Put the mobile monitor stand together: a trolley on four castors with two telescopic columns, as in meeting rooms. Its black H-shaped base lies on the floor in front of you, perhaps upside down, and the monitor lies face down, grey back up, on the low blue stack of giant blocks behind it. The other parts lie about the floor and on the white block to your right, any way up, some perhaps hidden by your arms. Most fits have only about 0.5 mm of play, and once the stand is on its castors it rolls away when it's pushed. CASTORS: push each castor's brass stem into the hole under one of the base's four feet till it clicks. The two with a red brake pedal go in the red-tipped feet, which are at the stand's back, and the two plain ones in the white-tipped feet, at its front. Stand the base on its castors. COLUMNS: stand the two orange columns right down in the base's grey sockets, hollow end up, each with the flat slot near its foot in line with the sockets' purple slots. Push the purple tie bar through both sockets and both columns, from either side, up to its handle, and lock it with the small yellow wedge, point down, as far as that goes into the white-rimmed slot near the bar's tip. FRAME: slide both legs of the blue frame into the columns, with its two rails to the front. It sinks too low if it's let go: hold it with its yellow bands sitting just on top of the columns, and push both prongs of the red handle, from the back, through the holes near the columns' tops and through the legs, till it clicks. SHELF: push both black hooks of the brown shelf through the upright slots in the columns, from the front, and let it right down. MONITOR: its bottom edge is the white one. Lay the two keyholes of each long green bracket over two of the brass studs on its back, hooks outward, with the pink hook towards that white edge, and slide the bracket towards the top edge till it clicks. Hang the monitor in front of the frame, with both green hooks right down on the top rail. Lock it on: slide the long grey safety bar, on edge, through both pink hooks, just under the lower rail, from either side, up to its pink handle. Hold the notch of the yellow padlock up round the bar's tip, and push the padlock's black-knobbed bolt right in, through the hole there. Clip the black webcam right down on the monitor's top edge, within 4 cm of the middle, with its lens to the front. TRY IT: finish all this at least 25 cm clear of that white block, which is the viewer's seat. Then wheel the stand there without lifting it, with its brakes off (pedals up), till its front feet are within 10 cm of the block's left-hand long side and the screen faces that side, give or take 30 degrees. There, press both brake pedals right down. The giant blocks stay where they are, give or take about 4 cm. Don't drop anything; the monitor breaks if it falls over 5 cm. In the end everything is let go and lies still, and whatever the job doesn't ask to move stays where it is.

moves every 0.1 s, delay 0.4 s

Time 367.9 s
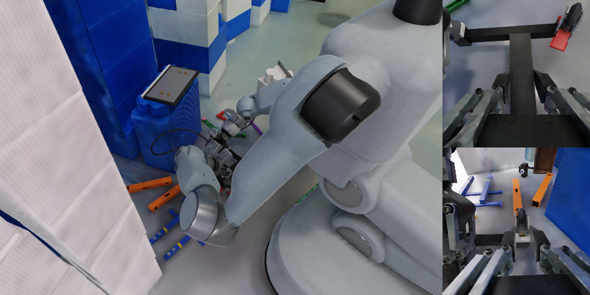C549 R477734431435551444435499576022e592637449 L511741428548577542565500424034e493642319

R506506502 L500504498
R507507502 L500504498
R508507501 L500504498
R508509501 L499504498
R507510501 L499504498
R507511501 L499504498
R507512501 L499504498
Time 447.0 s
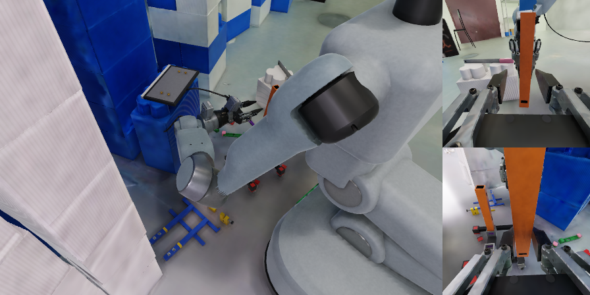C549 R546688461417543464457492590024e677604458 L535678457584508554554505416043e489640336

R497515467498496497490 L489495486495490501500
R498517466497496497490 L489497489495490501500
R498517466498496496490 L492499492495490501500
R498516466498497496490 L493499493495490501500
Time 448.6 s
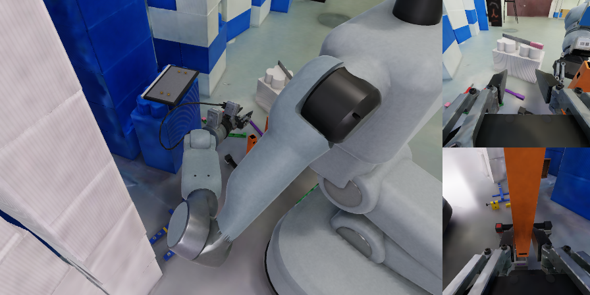C549 R543704435426548454447500585024e672615455 L525677453555524580583494445043e489635306

R502505498e500505495 L500502499
R501503499
R502502500
R502501499
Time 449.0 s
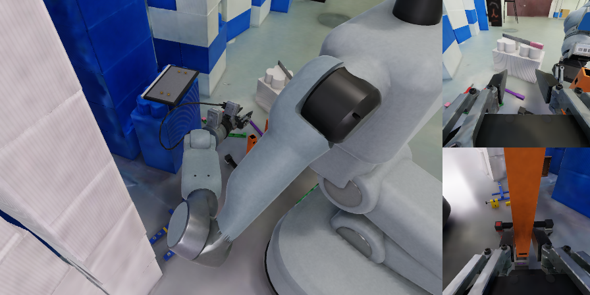C549 R543706435426549454447500585024e672617455 L525677453555524580583494445043e489635306

R502501499
R502501499
R502502500
R502502500
R502501500
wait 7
R500502500499499500490
R501504500
R499504502
R499504501
R498503500
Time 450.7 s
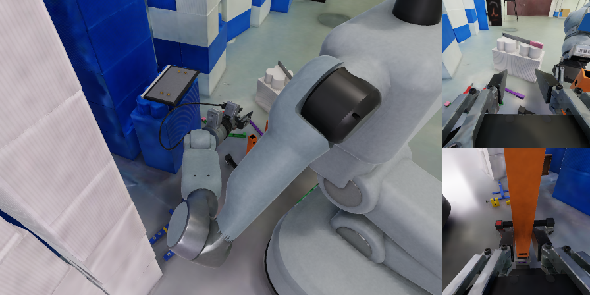C549 R544707434427549453447501585024e672618454 L525677452555524580583494445043e489635306

R499503500
R499502500
R499502500
R499503500
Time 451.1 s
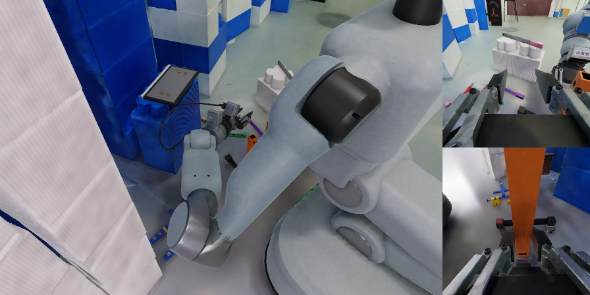C549 R544708434427549453447502585024e671618453 L525677452555524580583494445043e489635306

R499504500
R500506500
R500508500
R500507500
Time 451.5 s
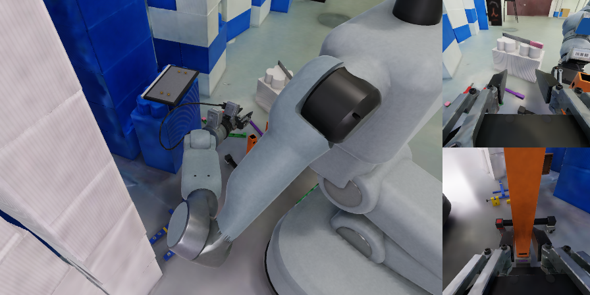C549 R544709435426549453447502585024e671619453 L525677452555524580583494445043e489635306

R500507500
R500507500
R500507500
R500507500
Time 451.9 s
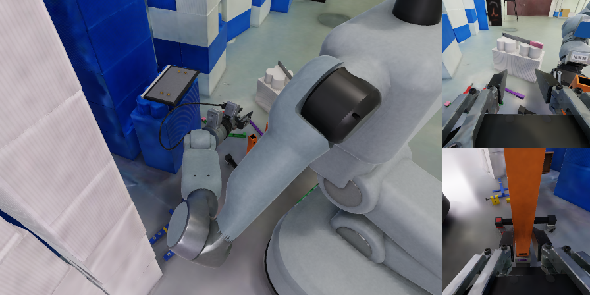C549 R544711435426548453447502585024e670620453 L525677452555524580583494445043e489635306

R499508500
R499507500
R499506500
R499507500
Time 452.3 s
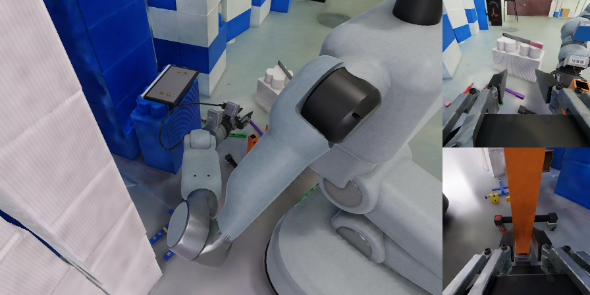C549 R544713435426549453447502585024e669621452 L525677452555524580583494445043e489635306

R499506500
R499505500
R499504500
R500505500
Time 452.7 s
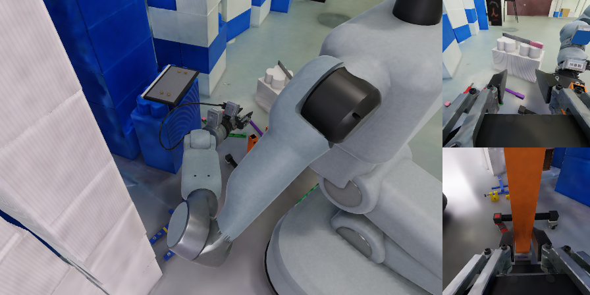C549 R544716435426549453447502585024e668623452 L525677452555524580583494445043e489635306

R501505500
R500500500500500500490
hold
hold
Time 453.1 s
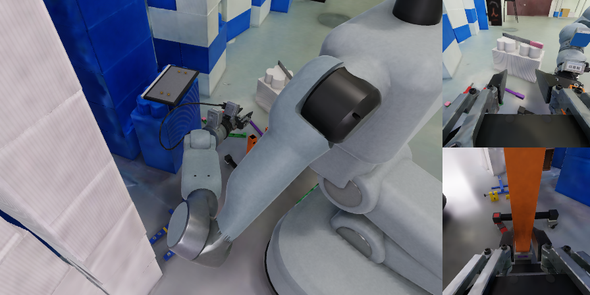C549 R544717434426548453447501585024e667624452 L525677452555524580583494445043e489635306

hold
hold
R500500500500500500515
R500500500500500500515
R500500500500500500513
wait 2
